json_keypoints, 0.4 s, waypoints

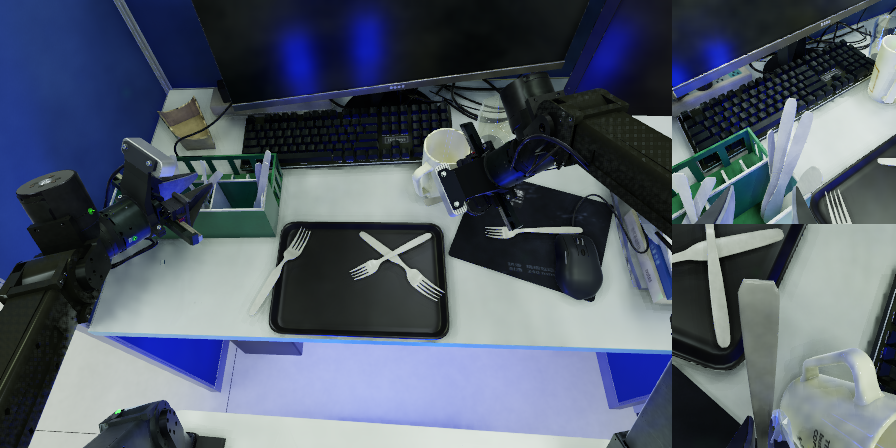R 396 -112 124, 14 50 -86, 83 41 37, 7. L 341 274 225, 79 -51 -35, -55 -83 -2, 28. Camera -2 3 723, 49 11 -87, 7 -99 -9
{"right": {"points": [379.6, -172.1, 226.4, 384.9, -117.7, 118.7, 407.6, -106.7, 128.8]}, "left": {"points": [246.5, 335.2, 267.0, 327.7, 253.9, 224.8, 354.0, 293.9, 225.7]}}

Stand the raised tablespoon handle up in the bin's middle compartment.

{"right": {"points": [363.5, -112.6, 242.9, 357.9, -33.3, 152.4, 375.4, -26.6, 159.5]}, "left": {"points": [265.8, 287.1, 242.8, 312.3, 176.4, 219.1, 352.6, 202.2, 227.0]}}
